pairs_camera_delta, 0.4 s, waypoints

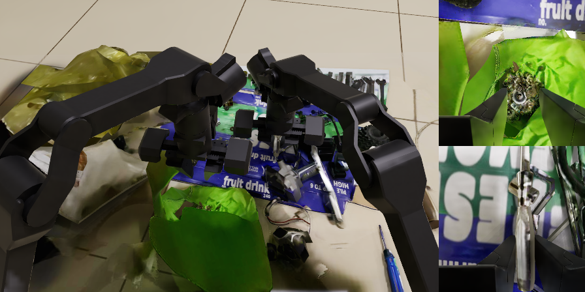R 129 -5 924, 5 49 87, 99 10 -12, 11. L -37 52 747, 4 62 79, 98 13 -15, 25. Camera 699, -2 -68 -73

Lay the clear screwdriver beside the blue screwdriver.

R: position x=+0 y=-6 z=-8 rotation rx=+0.1 ry=-0.1 rz=+0.1 grip=-11 | L: position x=+0 y=+0 z=+0 grip=+1
